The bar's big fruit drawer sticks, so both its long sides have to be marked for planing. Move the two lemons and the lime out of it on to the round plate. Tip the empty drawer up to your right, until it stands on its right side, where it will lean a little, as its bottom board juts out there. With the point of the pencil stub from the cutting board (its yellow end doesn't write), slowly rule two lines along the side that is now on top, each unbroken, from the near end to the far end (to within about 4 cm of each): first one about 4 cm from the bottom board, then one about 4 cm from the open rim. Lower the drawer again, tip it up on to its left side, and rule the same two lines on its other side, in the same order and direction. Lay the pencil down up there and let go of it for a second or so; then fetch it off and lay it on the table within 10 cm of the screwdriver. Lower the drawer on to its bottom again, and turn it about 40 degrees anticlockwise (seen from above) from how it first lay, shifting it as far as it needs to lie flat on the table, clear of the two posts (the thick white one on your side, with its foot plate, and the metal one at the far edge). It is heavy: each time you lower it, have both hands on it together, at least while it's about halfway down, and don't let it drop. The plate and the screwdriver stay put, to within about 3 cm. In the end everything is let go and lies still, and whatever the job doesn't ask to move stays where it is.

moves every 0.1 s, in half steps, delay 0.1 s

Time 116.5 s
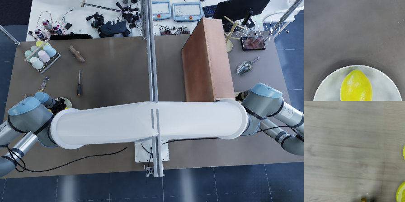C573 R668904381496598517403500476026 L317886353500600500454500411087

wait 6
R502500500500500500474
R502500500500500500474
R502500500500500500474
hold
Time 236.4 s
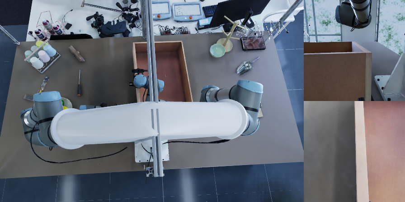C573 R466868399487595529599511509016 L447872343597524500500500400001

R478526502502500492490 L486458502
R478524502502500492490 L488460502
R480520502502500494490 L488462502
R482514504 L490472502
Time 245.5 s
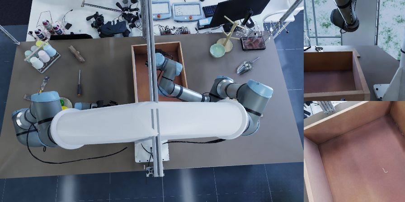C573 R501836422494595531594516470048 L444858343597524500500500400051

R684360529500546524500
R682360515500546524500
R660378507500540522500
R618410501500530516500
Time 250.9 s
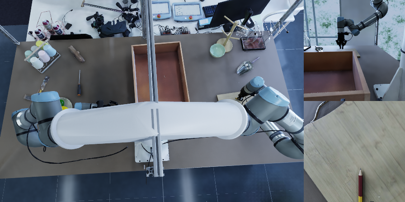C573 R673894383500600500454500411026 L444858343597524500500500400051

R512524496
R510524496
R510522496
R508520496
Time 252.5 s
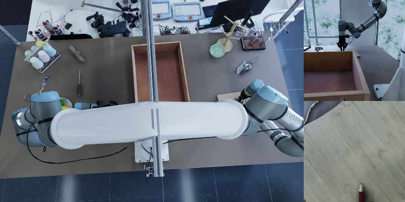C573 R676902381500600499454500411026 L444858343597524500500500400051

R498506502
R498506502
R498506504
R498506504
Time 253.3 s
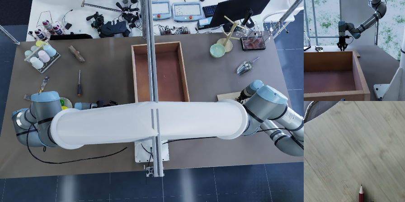C573 R676904381500600499454500411026 L444858343597524500500500400051

R498504502
R498504504
R498502504
R498500504
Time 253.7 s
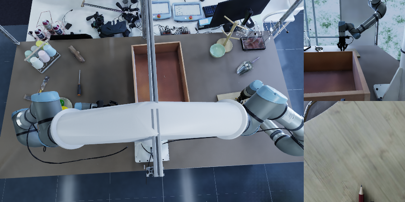C573 R676904381500600500454500411026 L444858343597524500500500400051

R498500504
R498500504
R498500504
R498500504
hold
hold
hold
hold
hold
R498502504
R498502504
R498502504
R498504504
R498504504
R498504504
R498504504
R500500500
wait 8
R500498502
R500496504
R500496504500500500474
R500496504500500500474
R498498504500500500474
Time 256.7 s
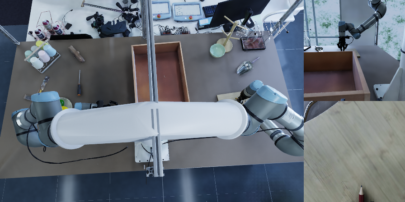C573 R676904381500600500454500411026 L444858343597524500500500400051

R496498504
R496498504500500500486
R496498504
R496498502500500500493
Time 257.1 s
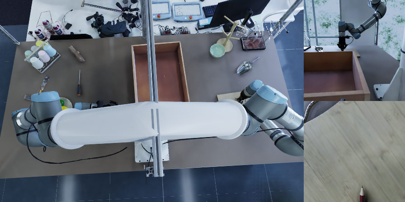C573 R676904381500600499454500411006 L444858343597524500500500400051

R498498502500500500493
R500500500500500500493
hold
hold
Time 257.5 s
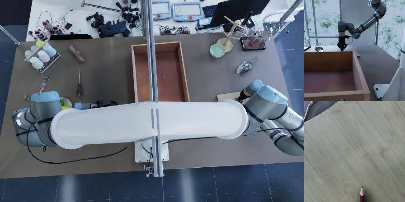C573 R676904381500600500454500411007 L444858343597524500500500400051

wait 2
R502488498
R502476498
R502464498
R502464498
R502460498
R502458498
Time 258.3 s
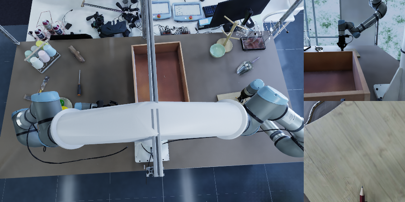C573 R676901382500600500454500411007 L444858343597524500500500400051

R500456498
R500460498
R500472498
R502482498
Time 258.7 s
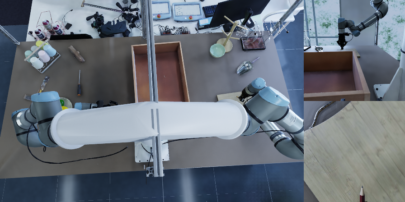C573 R676896382500600500454500411007 L444858343597524500500500400051

R502490498
R502494498
hold
hold
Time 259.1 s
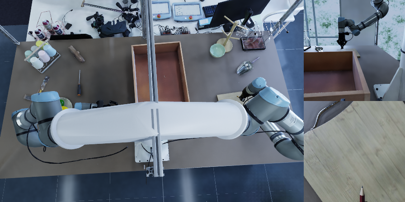C573 R676894382500600500454500411007 L444858343597524500500500400051

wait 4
L508502504498498502500
L532504516496496502500
L570506534490490502500
L620504555484486502500
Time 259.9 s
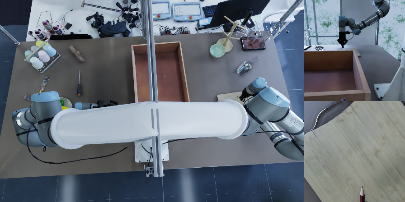C573 R676894381500600499454500411007 L445858344597525501501500400051

L668500575478480504500
L714496591472474504500
L753482605468470506500
L706482583474476504500
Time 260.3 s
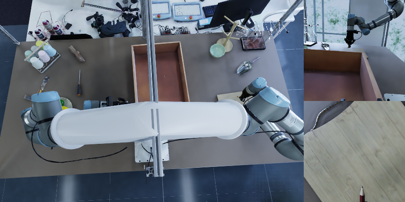C573 R676894381500600499454500411007 L463858353596526506508492401051

L728464589472472504500
L750444591470468504500
L702450573476474502500
L730426579472470502500
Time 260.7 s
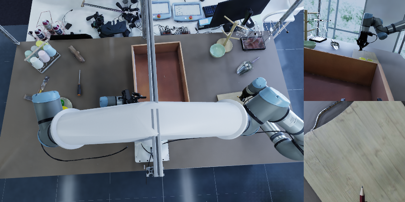C573 R676894381500600500454500411007 L491855364595529514520480404051

L748402581468466502500
L700416563474472502500
L718388565472468502500
L724362563470466500500
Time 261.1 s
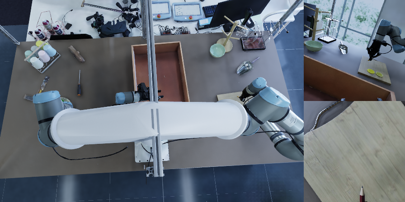C573 R676894381500600499454500411007 L518845373592532523533470411051

L678384549476472500500
L688358549474470500500
L684338545474468498500
L686314543472464498500
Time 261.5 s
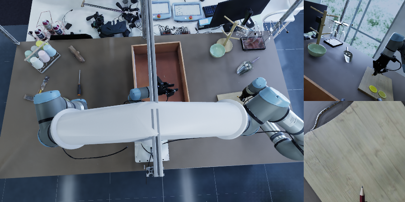C573 R676894381500600499454500411007 L541831380588535531544460419051

L642348531478472498500
L630342527480472498500
L612346521482474498500
L600350517484476496500
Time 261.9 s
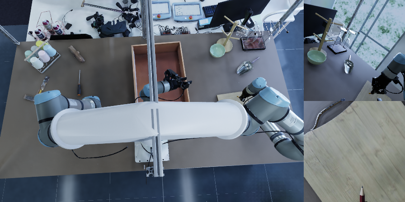C573 R676894381500600499454500411007 L560811385584538538553453430051

L584362512486478496500
L562392508488484498500
L540428504492490498500
L524456500496494500500
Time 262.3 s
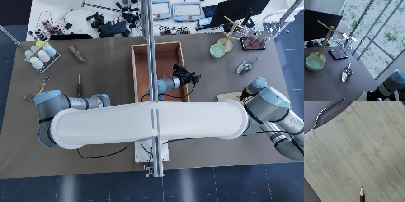C573 R676894381500600499454500411007 L570795387581540544559448438051

L514476498
L508488498
L506492498
L504496498
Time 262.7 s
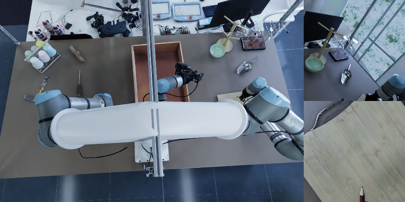C573 R676894381500600499454500411007 L572791388580540545560447440051

L502496498
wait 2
L506516504496498502500
L518556518488492512500
L534618536478482526500
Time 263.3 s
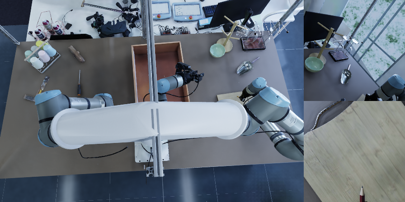C573 R676894381500600499454500411007 L573792388579541545561447441051

L542686554466468542500
L540746568458456558500
L528708554466462550500
L508732556464454558500
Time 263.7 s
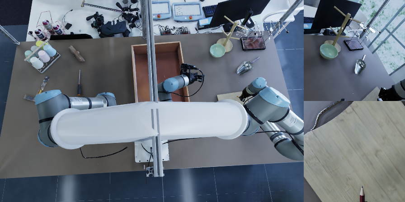C573 R676894381500600499454500411007 L578814394564561547577452457051

L482744552464446564500
L454756548464438572500
L454702536472448560500
L434686528478448560500
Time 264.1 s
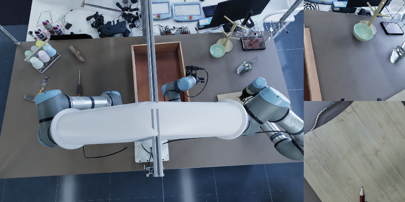C573 R676894381500600499454500411006 L577843400535581547594470482051

L422660518482450558500
L416638514486454554500
L426606508490462544500
L446568504494474530500
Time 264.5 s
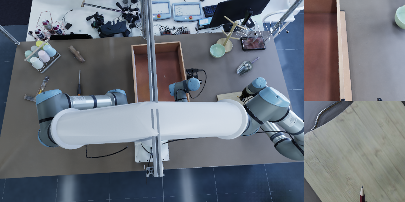C573 R676894381500600499454500411007 L569860402509589545599489501051

L466540502496484518500
L482520502498492510500
L490510502500496506500
L494504502
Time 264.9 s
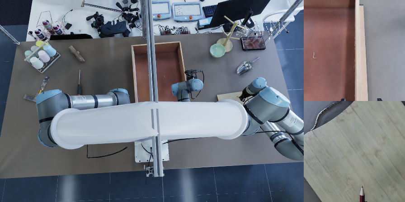C573 R676894381500600499454500411007 L564866402497590544600499509051

L496502502
hold
hold
hold
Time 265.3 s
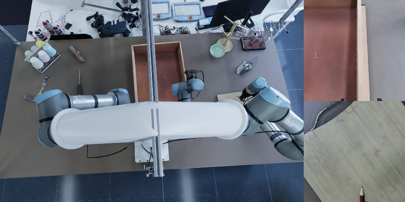C573 R676894381500600499454500411006 L563867403495590544600501510051

hold
L502512504
L504522508
L504524510
L504530514
L502534518
L500538522
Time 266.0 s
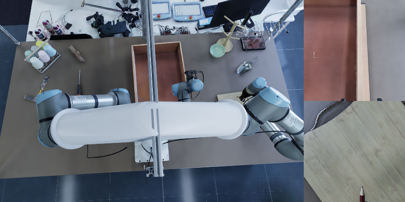C573 R676894381500600499454500411006 L564870403495590544600501510051

L500540524
L500536520
L500536522
L498536522
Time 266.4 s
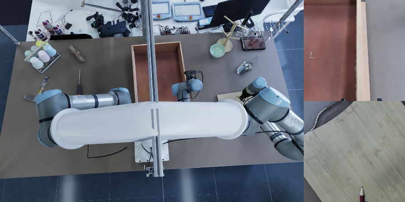C573 R676894381500600499454500411006 L564875406495590544600501510051

L498530520
L498522516
L498514510
L500506508500500498460
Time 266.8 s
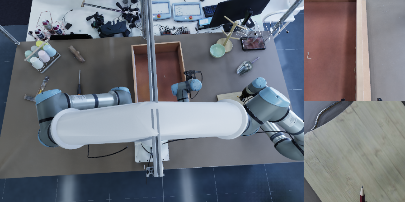C573 R676894381500600499454500411006 L564878407495590544600501510051

L500502506500500498460
L500500504500500500460
L498500504
L498500504500500500463
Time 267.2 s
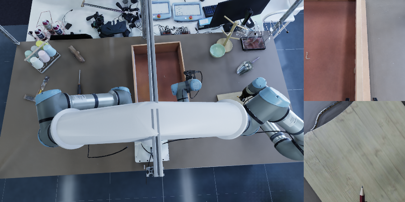C573 R676894381500600499454500411006 L564879408495590544600500510023

L498498502500500500477
L502496502500502498489
L502496500500502498490
L502496500500500498490
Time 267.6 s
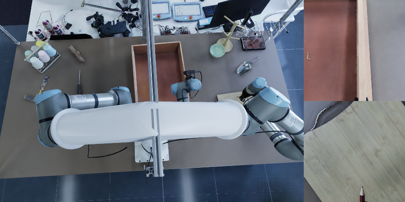C573 R676894381500600499454500411006 L563879408495590544600501510010

hold
hold
hold
hold
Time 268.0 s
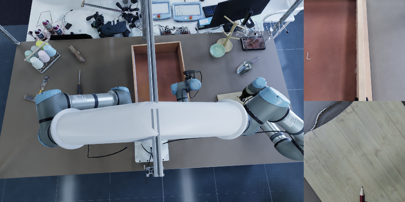C573 R676894381500600499454500411006 L563879408496590543600500510010

L500492500
L498484500500500496490
L494474500500500494490
L492464500502500490490
L488458500502500488490
L490462500502500490490
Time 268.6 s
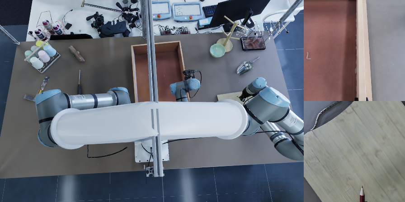C573 R676894381500600499454500411006 L563877408498590544600498510010

L488460500502500490490
L486460500502500490490
L486456500502500488490
L484454500502500488490
